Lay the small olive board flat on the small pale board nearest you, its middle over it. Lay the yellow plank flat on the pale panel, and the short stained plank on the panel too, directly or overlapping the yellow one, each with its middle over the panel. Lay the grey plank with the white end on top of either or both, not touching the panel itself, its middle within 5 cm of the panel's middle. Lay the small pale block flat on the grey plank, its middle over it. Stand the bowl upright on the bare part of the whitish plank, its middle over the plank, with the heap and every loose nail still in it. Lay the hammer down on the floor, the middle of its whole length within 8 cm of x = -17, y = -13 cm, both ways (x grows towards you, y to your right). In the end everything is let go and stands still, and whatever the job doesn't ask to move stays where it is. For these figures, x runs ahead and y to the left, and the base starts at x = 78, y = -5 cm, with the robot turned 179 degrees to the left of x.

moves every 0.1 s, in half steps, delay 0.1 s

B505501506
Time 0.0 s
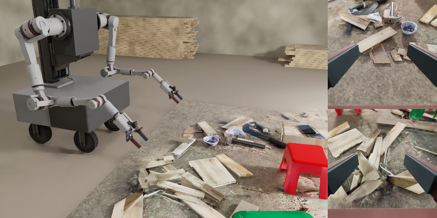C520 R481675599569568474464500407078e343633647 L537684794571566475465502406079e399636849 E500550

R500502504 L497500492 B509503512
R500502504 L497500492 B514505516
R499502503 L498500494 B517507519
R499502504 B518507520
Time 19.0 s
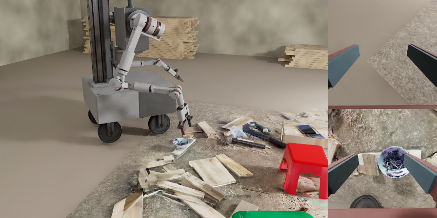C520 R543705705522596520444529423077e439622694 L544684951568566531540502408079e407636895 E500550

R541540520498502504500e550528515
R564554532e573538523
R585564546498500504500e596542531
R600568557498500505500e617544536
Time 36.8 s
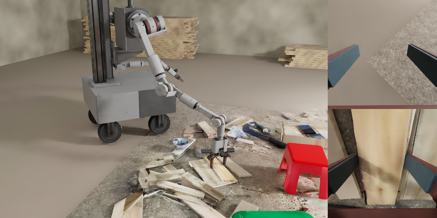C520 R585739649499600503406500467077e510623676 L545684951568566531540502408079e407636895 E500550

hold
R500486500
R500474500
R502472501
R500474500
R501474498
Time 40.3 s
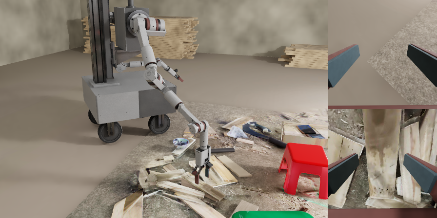C520 R555726594501600501430501428077e496604644 L544684951568566531540502408079e407636895 E500550

hold
hold
R501512498
R500524496
R503526497
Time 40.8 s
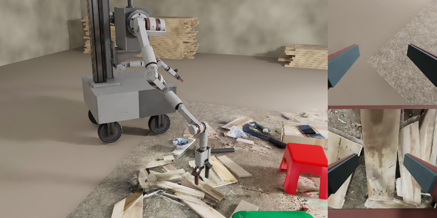C520 R554728593501600500430501428077e497604644 L544684951568566531540502408079e407636895 E500550

R503524497
R503516499
R507508509497500501500
R509506515494498504500
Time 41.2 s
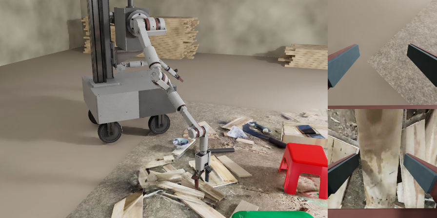C520 R555733593501600500430500428077e503604645 L544684951568566531540502408079e407636895 E500550

R502508510492498508500
R500506504492500508500
R501504503492500508500
R500504500492500508500
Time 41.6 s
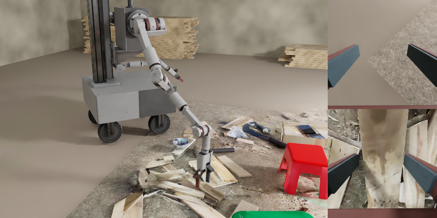C520 R555734594496600494430493428077e503606647 L544684951568566531540502408079e407636895 E500550

R504500502497500503475
R501500503500500500475
R500500500500500500482
R500500500500500500484
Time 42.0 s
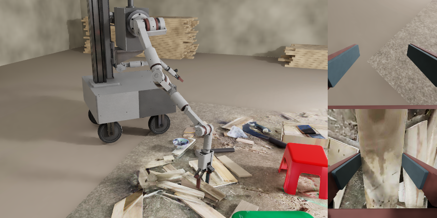C520 R556734594493599491431489429069e504606648 L544684951568566531540502408079e407636895 E500550

R500500500500500500484
R500500500500500500484
R500488500
R500476500
R498472499
R499472497
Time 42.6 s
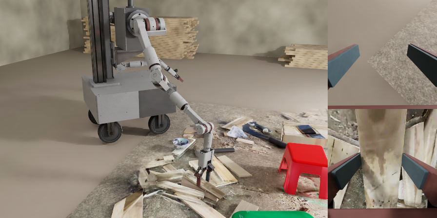C520 R556730594493599491431489428069e501606647 L544684951568566531540502408079e407636895 E500550

R499474497
R499472497
R498472499
R500472500
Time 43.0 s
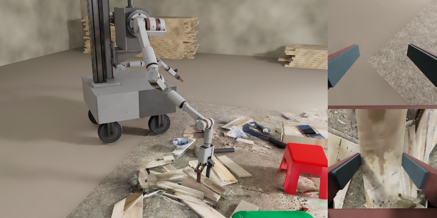C520 R556725594493599491431489428069e497606645 L544684951568566531540502408079e407636895 E500550

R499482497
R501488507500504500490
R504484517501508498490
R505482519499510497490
